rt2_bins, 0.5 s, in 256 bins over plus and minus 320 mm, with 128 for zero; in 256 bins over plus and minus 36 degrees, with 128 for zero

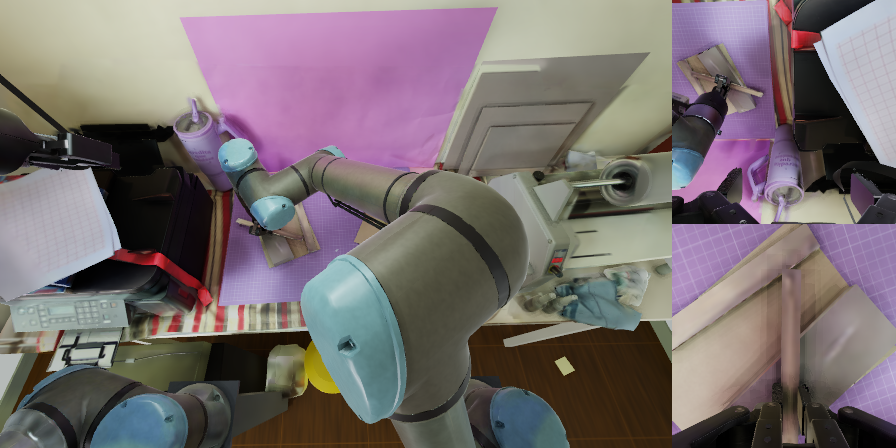R 475 187 38, 0 0 -100, -95 32 0, 14. L 371 372 445, 50 0 -86, -1 100 0, 87. Camera 66 -7 779, 49 0 -87, -2 -100 0

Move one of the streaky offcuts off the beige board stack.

0 128 128 138 128 128 128 254 128 128 128 128 128 128 2
